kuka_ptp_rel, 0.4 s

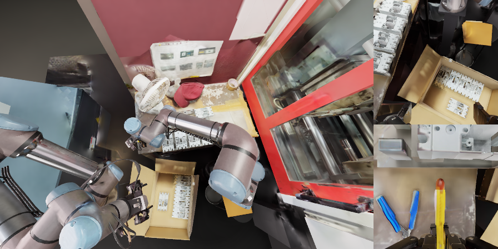R joints 142 -57 86 -119 -90 -37, 307 160 61, 0 0 -100, -100 0 0, 12. L joints -42 -135 127 -96 -73 130, -8 131 292, 6 -35 -93, -98 -18 0, 88. Camera 76 -3 974, 31 -14 -94, -17 -98 8

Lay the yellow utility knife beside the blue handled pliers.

R: PTP_REL {A1 -0.03, A2 0.28, A3 0.11, A4 -0.39, A5 0.00, A6 -0.03}
R: GRIP(0.1)
